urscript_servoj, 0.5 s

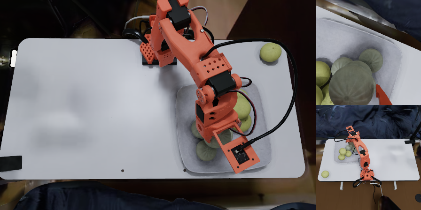R joints -25 4 -7 68 91, 241 114 118, 41 17 -90, 37 -93 0, 59. Camera 269 -19 531, -23 3 -97, 2 100 2
servoj([-0.4428, 0.0743, -0.1212, 1.1801, 1.5886])
rq_move(123)

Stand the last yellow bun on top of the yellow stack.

servoj([-0.8603, 0.3323, -0.7885, 1.5509, 1.6065])
rq_move(98)
